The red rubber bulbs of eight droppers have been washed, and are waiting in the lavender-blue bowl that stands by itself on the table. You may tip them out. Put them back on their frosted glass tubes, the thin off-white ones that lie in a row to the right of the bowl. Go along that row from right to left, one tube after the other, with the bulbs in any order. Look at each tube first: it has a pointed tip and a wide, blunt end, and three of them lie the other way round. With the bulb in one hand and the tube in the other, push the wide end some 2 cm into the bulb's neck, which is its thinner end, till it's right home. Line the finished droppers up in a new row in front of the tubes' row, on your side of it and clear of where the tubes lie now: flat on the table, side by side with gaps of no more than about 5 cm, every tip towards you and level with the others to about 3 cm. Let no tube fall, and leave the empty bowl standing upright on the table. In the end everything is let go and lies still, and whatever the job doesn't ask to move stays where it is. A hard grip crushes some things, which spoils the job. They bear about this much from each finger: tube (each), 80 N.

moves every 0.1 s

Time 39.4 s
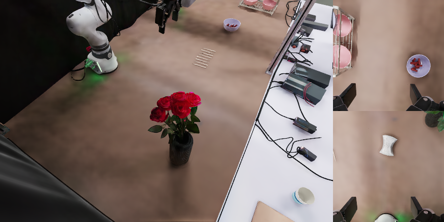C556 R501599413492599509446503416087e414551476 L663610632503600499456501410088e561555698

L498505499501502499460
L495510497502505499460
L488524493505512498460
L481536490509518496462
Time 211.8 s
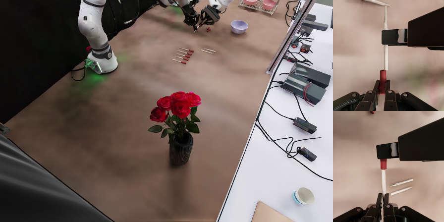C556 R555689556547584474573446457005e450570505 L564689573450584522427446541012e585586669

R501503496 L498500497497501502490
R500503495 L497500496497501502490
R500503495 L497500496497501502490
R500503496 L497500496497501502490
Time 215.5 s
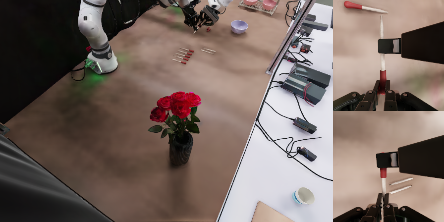C556 R555689555547584473572446457005e450570506 L562689569451585521428447545012e583586666

L489502483
L489502483
L489502484
L489502485
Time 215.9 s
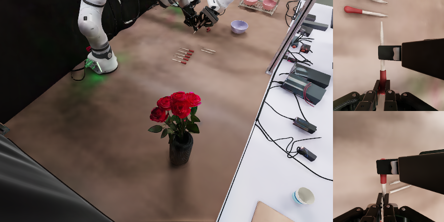C556 R555689554546584472572446457005e450570506 L561689567450584521428447544012e582588664

R500500502 L490502487
R500500503 L490501487
R500500503 L491501488
R500500503 L491501488
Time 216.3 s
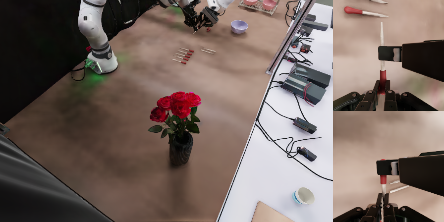C556 R555689554546584472572446457005e450570506 L561689566450584522428446544012e582588663

R500500503 L491501489
R500500504 L491501489
R500500504 L491501489
R500500504 L491501489
R500500504 L492501491500498501524
R500500504 L493501493500498501524
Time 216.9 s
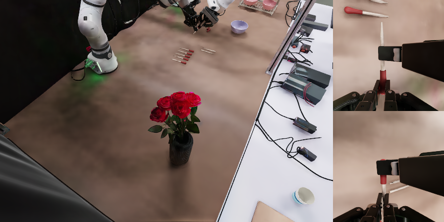C556 R555689554546584472572446457005e450570506 L561689566450584522428446544018e582589663

R500500504 L501500505500498501524
R500500503 L510500517500497501513
R500500500502502500495 L520499532
R499500498504504500495 L527498545499498501500
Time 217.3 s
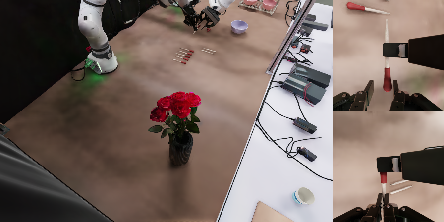C556 R555689555547584473572446456005e450570506 L564690569450584521428446543036e583587666

R495500494511515501495 L531496553497501498500
R491501490517524502495 L532495556495502495500
R485501484524538503495 L530495551492505490500
R481500481529547504495 L527497547490507486500
